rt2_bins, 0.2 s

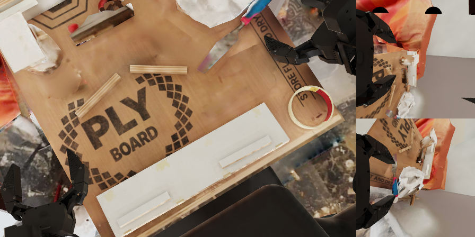R 375 -345 137, 75 23 -62, 33 -94 6, 108. L 384 205 123, 92 -29 -26, -27 -96 9, 108. Camera 169 19 1006, 15 -9 -99, -51 -86 0

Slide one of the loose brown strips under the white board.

0 127 133 128 120 140 149 0 138 115 126 114 142 106 0
